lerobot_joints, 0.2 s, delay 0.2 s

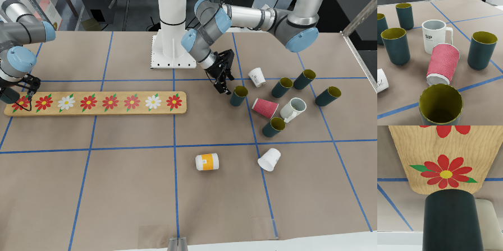R joints 43 -106 116 -108 84 -42, 348 -783 138, 0 -82 -58, 100 0 1, 68. L joints -17 -128 -109 -38 -76 -150, 348 274 124, 26 69 -67, 94 -35 0, 88. Camera 856 3 810, -41 7 -91, 6 100 5
{"right_j1.pos": 43.3, "right_j2.pos": -106.4, "right_j3.pos": 116.0, "right_j4.pos": -107.7, "right_j5.pos": 83.5, "right_j6.pos": -42.3, "right_grip.pos": 78, "left_j1.pos": -16.6, "left_j2.pos": -128.0, "left_j3.pos": -108.6, "left_j4.pos": -37.8, "left_j5.pos": -75.6, "left_j6.pos": -150.2, "left_grip.pos": 100}

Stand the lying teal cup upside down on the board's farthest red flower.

{"right_j1.pos": 42.7, "right_j2.pos": -106.3, "right_j3.pos": 115.2, "right_j4.pos": -107.0, "right_j5.pos": 83.6, "right_j6.pos": -41.6, "right_grip.pos": 31, "left_j1.pos": -16.5, "left_j2.pos": -126.8, "left_j3.pos": -108.3, "left_j4.pos": -38.7, "left_j5.pos": -75.3, "left_j6.pos": -149.9, "left_grip.pos": 100}
